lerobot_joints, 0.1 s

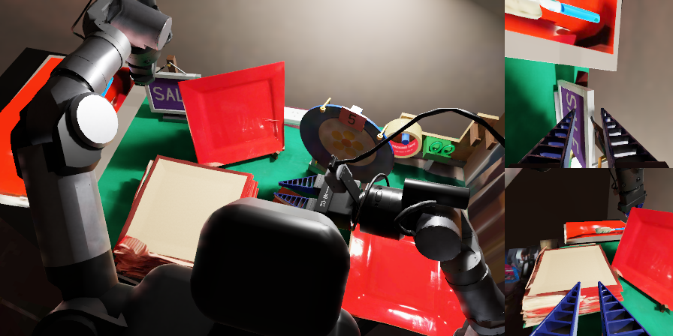R joints -32 -53 2 -132 -109 57 -117, 311 -2 203, 14 98 -17, 99 -14 0, 25. L joints 45 164 33 -51 134 61 -18, 590 394 178, 41 32 -85, 87 12 47, 36. Camera -76 -40 843, 55 13 -83, 24 -97 0
{"right_j1.pos": -32.4, "right_j2.pos": -53.4, "right_j3.pos": 1.9, "right_j4.pos": -131.6, "right_j5.pos": -108.6, "right_j6.pos": 56.6, "right_j7.pos": -116.5, "right_grip.pos": 24, "left_j1.pos": 45.2, "left_j2.pos": 163.9, "left_j3.pos": 33.3, "left_j4.pos": -51.0, "left_j5.pos": 133.9, "left_j6.pos": 60.6, "left_j7.pos": -17.5, "left_grip.pos": 34}

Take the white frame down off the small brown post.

{"right_j1.pos": -32.4, "right_j2.pos": -53.4, "right_j3.pos": 1.9, "right_j4.pos": -131.6, "right_j5.pos": -108.6, "right_j6.pos": 56.6, "right_j7.pos": -116.5, "right_grip.pos": 24, "left_j1.pos": 47.6, "left_j2.pos": 164.3, "left_j3.pos": 33.8, "left_j4.pos": -49.3, "left_j5.pos": 134.3, "left_j6.pos": 59.5, "left_j7.pos": -16.7, "left_grip.pos": 35}
